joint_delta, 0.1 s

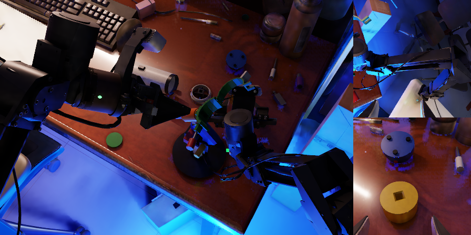R joints 28 123 62 37 30 11, 515 -132 29, 92 -8 -38, -7 -100 2, 59. L joints -27 97 123 -70 47 -10, 293 17 380, 10 -86 -50, -63 -44 64, 39. Camera 2 -4 879, 48 4 -88, 2 -100 -3

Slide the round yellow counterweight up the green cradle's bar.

R500500500500500500501 L501500499514503499501
